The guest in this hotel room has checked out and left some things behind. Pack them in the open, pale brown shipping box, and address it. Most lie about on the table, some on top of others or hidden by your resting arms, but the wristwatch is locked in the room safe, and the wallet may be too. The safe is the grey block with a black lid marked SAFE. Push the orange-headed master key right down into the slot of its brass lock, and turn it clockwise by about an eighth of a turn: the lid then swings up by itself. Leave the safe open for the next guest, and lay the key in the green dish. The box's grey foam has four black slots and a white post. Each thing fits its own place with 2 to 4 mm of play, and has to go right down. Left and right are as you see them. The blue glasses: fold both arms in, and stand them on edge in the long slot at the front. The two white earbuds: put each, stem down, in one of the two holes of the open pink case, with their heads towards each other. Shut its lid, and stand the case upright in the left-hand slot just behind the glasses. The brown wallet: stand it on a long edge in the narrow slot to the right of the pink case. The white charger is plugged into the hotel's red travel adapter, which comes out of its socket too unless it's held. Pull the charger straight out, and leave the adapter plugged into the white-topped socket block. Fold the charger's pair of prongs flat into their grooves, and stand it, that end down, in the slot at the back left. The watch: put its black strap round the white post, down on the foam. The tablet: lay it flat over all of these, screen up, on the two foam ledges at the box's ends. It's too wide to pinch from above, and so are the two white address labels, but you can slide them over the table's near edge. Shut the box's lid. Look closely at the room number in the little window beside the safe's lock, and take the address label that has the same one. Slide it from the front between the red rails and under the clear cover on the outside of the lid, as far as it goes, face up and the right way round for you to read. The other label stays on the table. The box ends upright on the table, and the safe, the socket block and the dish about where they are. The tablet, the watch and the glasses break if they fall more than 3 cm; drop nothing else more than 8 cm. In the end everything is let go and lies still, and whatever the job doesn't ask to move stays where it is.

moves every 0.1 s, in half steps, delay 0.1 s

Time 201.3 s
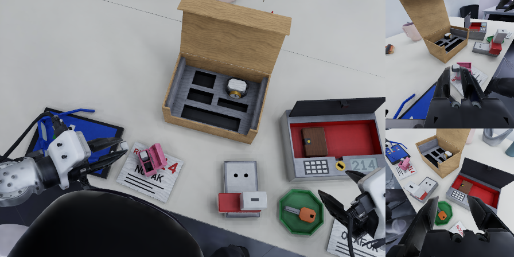C572 R557638270456561566584501554051e561609199 L475645287582535546546507412015e412594262

L536502469509500478490
L528500476509500482490
L519504481506502487490
L512506487504502492490
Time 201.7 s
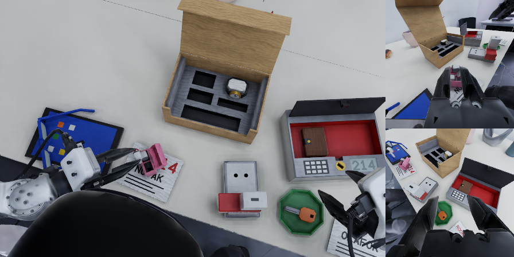C572 R557638270456561566584501554051e561609199 L480646283585522548547506412015e412604264

L509508490504502494490
L510508492502502495490
L509508490502502493490
L507508491502500493490
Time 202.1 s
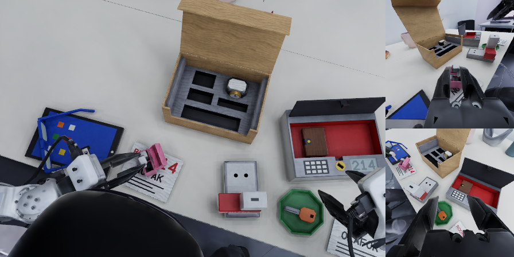C572 R557638270456561566584501554051e561609199 L482649282586520547547507412015e413608265

L506504492502500493490
L504500494
L503496497
L502494495
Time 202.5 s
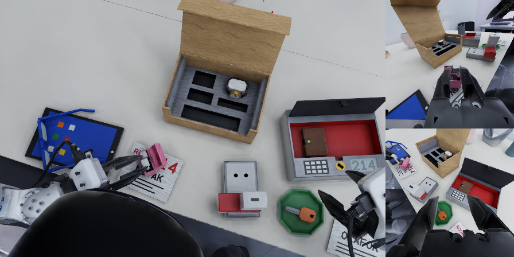C572 R557638270456561566584501554051e561609199 L482650281586517548548507412015e414611265

L502492495
L502492495
L503494497
hold
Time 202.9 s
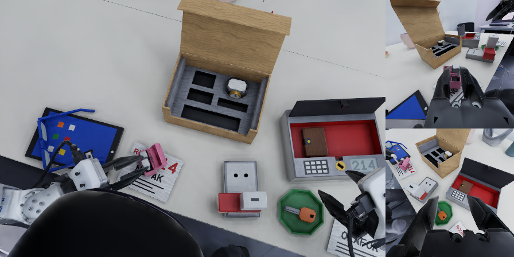C572 R557638270456561566584501554051e561609199 L483650281586517548548506412015e414611265

hold
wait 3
L496502499503502501490
L492506501505504502490
L494510500
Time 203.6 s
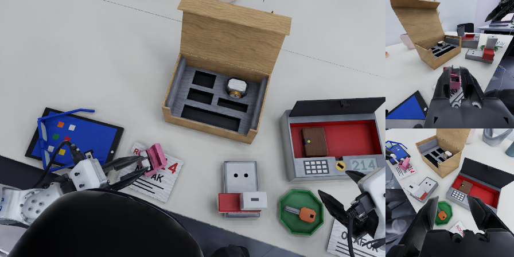C572 R557638270456561566584501554051e561609199 L482649281587516547547506412015e414611264

L496514501
L500514500
L500514500
L500510500
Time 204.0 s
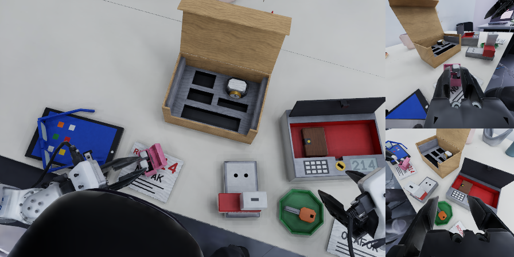C572 R557638270456561566584501554051e561609199 L482651281587516547546508412015e414612264

L501506502
hold
hold
L504502499
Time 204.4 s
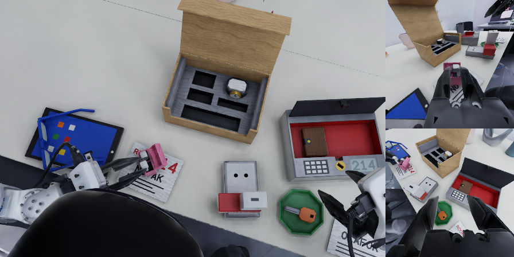C572 R557638270456561566584501554051e561609199 L482652281587516546546509411015e414613264

L506504498
L504506499
L502510499
L500512500
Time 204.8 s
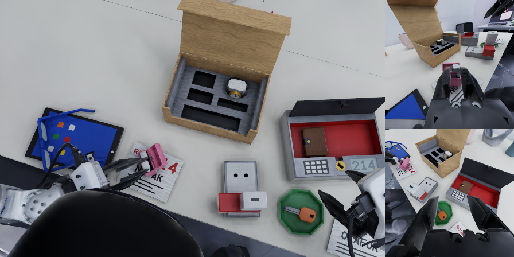C572 R557638270457561566584501554051e561609199 L482653281587516546546508411015e414613264

L503512501
L503506501
L500506500
hold
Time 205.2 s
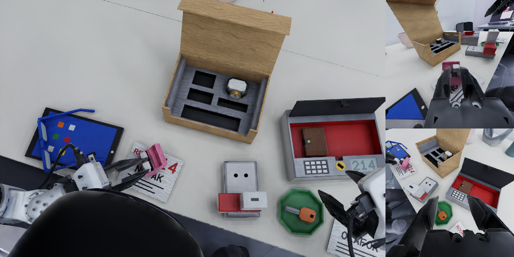C572 R557638270457561566584501554051e561609199 L483654281587516546546508411015e415615264

hold
hold
hold
L500508500
L501512502
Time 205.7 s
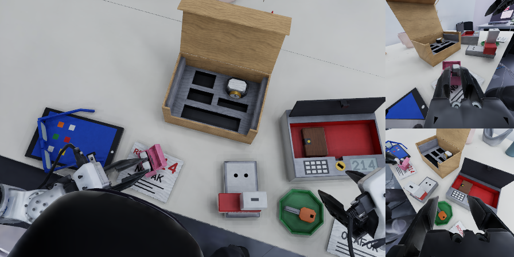C572 R557638270457561566584501554051e561609199 L482654281587516547546508411015e415615264

L499516503
L499510503
L499504503
hold
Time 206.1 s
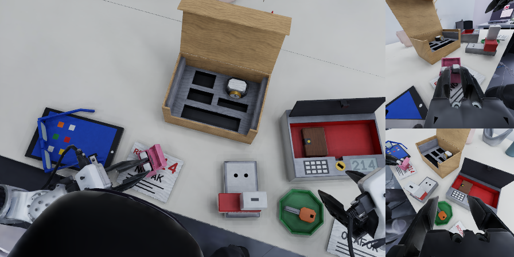C572 R557638270457561566584501554051e561609199 L482656281587516546545509411015e415617264

L501500502499498498514
L501500502499498498505
hold
hold
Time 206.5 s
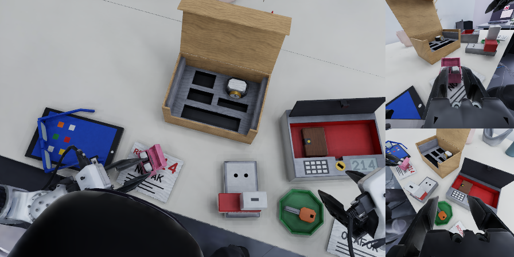C572 R557638270457561566584501554051e561609199 L483657281587516546546508411021e415617264

hold
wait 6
L500478500
L498456501
L499458504494504506514
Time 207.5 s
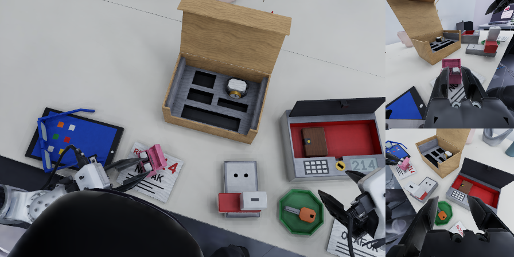C572 R557638270457561566584501554051e561609199 L482654281587516547546508412020e415615264

L503476508488508513514
L503490508483510517524
L500496506481510517518
L499506504486506513520
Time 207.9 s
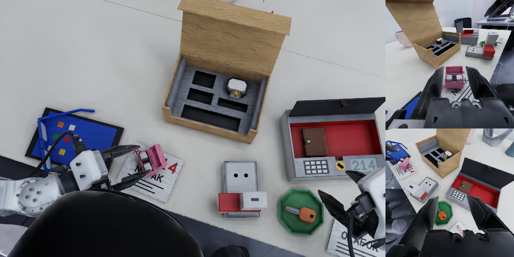C572 R557638270457561566584501554051e561609199 L482649283588524542542506409044e413607265

L501514502489504510512
L500520500493504509506
L501518502492504507500
L501512502496502506500
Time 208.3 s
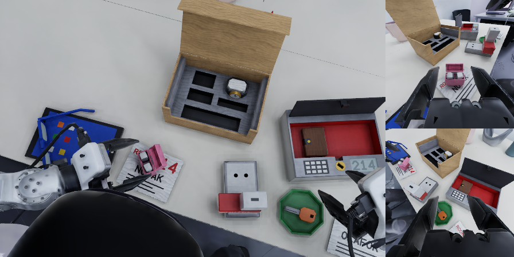C572 R557638270457561566584501554051e561609199 L482652283587533537539502408059e413604266

L499506503
hold
hold
hold
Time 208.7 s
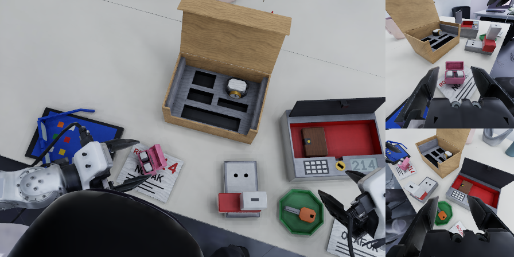C572 R557638270457561566584501554051e561609199 L482652283586534537539502408059e413604266

hold
L499512503
L497522503500502500500
L497528503
L496518501
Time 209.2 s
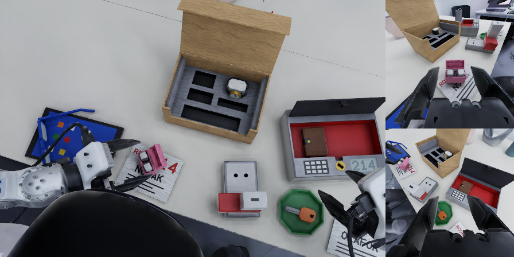C572 R557638270457561566584501554051e561609199 L482655284587534536538502408059e414605266

L497514499
L499514498
L499518498
L499518498
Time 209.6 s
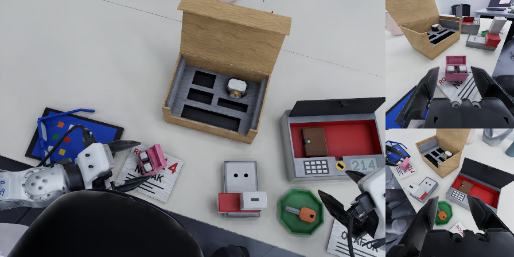C572 R557638270457561566584501554051e561609199 L482657284587535536538501408059e414608267

L499514498
L499510498
L499506498
L501504497
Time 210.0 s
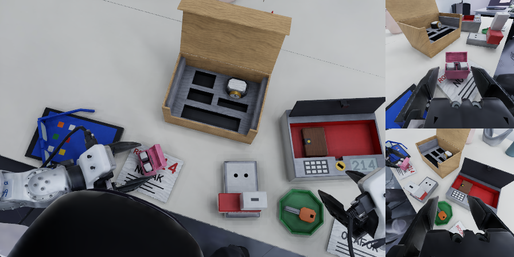C572 R557638270457561566584501554051e561609199 L482660284587535536538502408059e415610267

hold
L501502497500502500460
L499502498500500500460
L499502498500500500460
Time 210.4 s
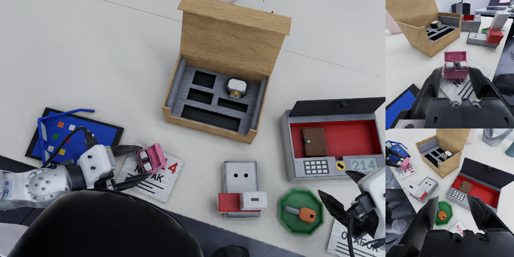C572 R557638270457561566584501554051e561609199 L482660284587535536538502407046e415610267

L499500498500500500460
L499500498500502500460
hold
hold
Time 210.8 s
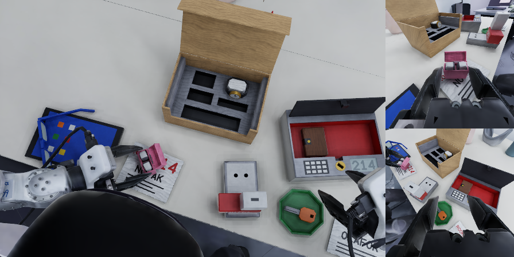C572 R557638270457561566584501554051e561609199 L482660284587534536538502407046e415610267

hold
hold
R470498512496488499491 L500486500
R445494525494474500491 L500470500
R442496522492474501495 L502468499
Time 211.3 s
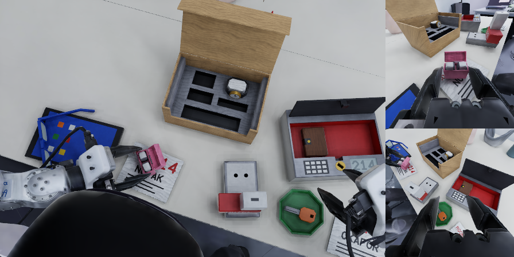C572 R555637272455562564582500558045e562608201 L481659284587535535537502407046e415609267

R439502519489472504489 L504462501
R431504520486470503489 L503460503
R441502518488474502494 L503464503
R439510513484472503489 L518468502504492492490
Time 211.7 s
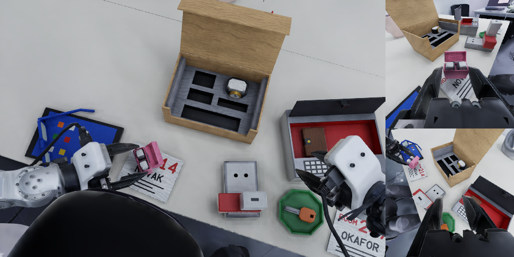C572 R545635278445564554570501571032e565606210 L481654283587535535537502407046e413604266

R432506517484468501490 L531470504508486487490
R445504517487474500494 L529474505508488487490
R448512516483476500488 L539470501509484484490
R441510520483472500489 L548464504512478481490
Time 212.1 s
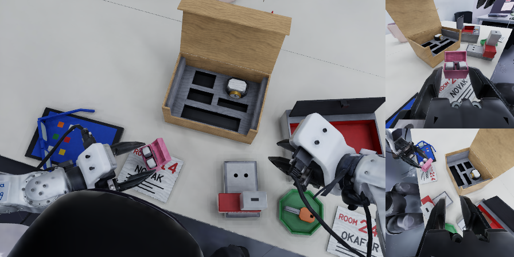C572 R534634282435566539556507583020e565607222 L485650284586529542544502410046e414606266

R448502520489474500494 L545466501511482482490
R455508516487476498494 L541466503511482483490
R457504517489478498494 L537468504511480483490
R455498522492478496500 L540466501511482483490
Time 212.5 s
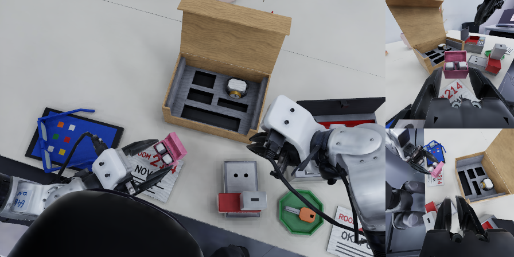C572 R524634285430567523542512590006e563608233 L493645284582518554554502416046e416613268

R471502514492484496500 L527474503511486488490
R476506510495490498496 L524474502509488488490
R480506509497492499500 L524476502507490489490
R480504509500494500500 L523476500507490489490
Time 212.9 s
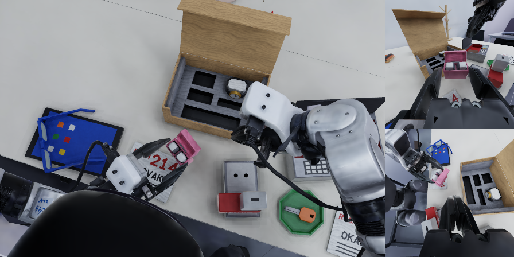C572 R519634288428568514533516593000e560608240 L498642284578510562562502421046e420620269

R482502510502494499500 L520478502507492491490
R482500508 L518478502507492491490
R484500508501494497500 L517478500506494492490
R484500508 L517478500506494492490
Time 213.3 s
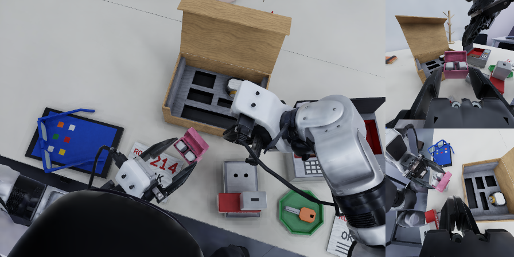C572 R515636289428568511530517594000e559609243 L502640284575505566566501425046e423625269

R486500509 L515478501506494492490
R490498508 L511480502506496492490
R494496506 L507484502504498494490
R496494506 L504486501504500494490
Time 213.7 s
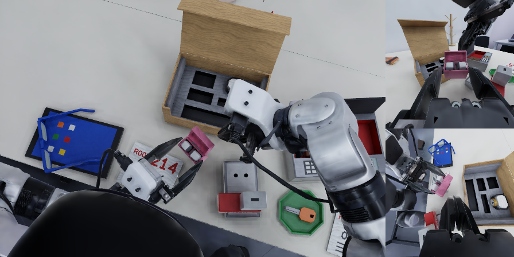C572 R514637289428569510530518594000e558609244 L503639284573503568568501427046e425627269

R495494504 L504486501
R495494504 L504486501
R495494504 L504486501
R497496503 L504488499
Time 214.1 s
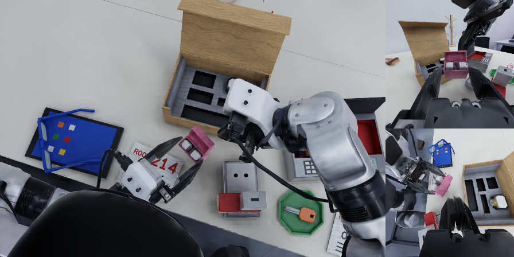C572 R514636290428569510530517594000e558609244 L503638285573502568568501427046e425627269

R499498503 L502492499
L502496499
hold
hold
